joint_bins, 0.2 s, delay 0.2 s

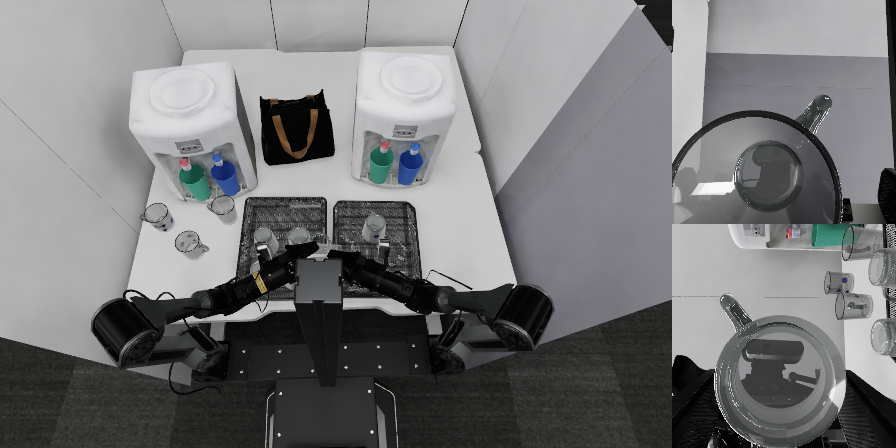R joints 50 77 -14 -17 -56 98, 183 -17 255, 45 89 -5, -3 -4 -100, 60. L joints -42 74 -13 24 -60 -102, 191 31 267, 45 -89 2, 0 2 100, 99. Camera -162 -4 1091, 47 -2 -88, -3 -100 1

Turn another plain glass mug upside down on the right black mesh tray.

127 127 129 127 129 128 125 130 126 129 130 129 127 255
